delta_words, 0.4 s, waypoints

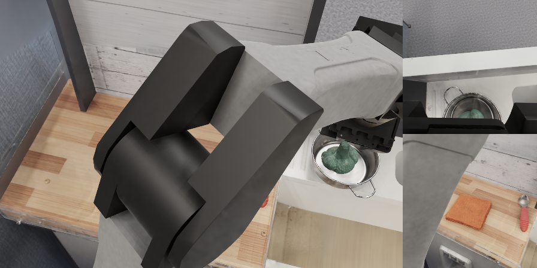R 216 542 362, 18 85 50, 94 1 -35, 39. Camera 603, 0 82 57, 100 0 0

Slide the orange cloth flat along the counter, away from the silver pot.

R left 19 up 46 near 54 ccw 2 close 1
